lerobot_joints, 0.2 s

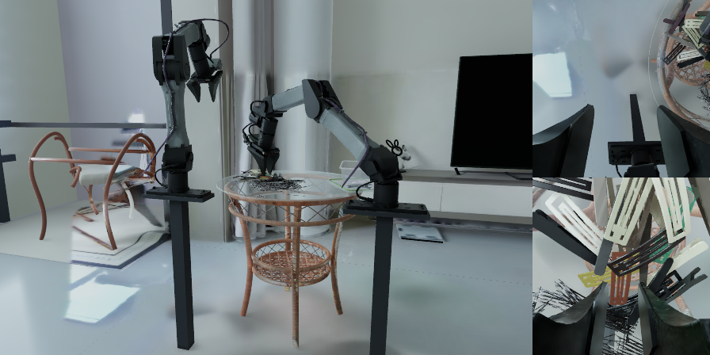R joints 53 145 134 -60 -2 -6, 318 121 34, 16 28 -95, 87 -50 0, 28. L joints 10 86 110 -82 6 10, 295 350 308, 53 -1 -85, -3 -100 -1, 59. Camera -959 -281 252, 94 29 -18, 30 -95 0
{"right_j1.pos": 53.3, "right_j2.pos": 145.2, "right_j3.pos": 134.3, "right_j4.pos": -60.0, "right_j5.pos": -2.2, "right_j6.pos": -6.4, "right_grip.pos": 33, "left_j1.pos": 10.1, "left_j2.pos": 85.6, "left_j3.pos": 109.9, "left_j4.pos": -82.5, "left_j5.pos": 5.9, "left_j6.pos": 10.5, "left_grip.pos": 68}

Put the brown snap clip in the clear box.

{"right_j1.pos": 53.5, "right_j2.pos": 146.4, "right_j3.pos": 133.8, "right_j4.pos": -60.4, "right_j5.pos": -2.4, "right_j6.pos": -6.8, "right_grip.pos": 32, "left_j1.pos": 10.1, "left_j2.pos": 85.6, "left_j3.pos": 109.9, "left_j4.pos": -82.5, "left_j5.pos": 5.9, "left_j6.pos": 10.5, "left_grip.pos": 70}
